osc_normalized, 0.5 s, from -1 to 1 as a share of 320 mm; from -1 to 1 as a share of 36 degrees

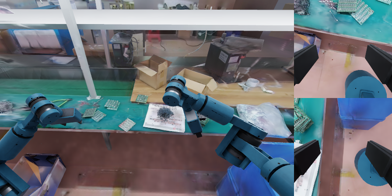R 485 -243 195, 0 -44 -90, -100 0 0, 72. L 556 399 161, 44 6 -90, 15 -99 0, 72. Base. Camera 61 0 746, 77 0 -64, -1 -100 0

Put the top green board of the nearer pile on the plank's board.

[0.000, 0.000, 0.000, 0.000, 0.000, 0.000, -1.00, 0.000, 0.000, 0.000, 0.000, 0.000, 0.000, -1.00, 0.062, -0.044, 0.000]
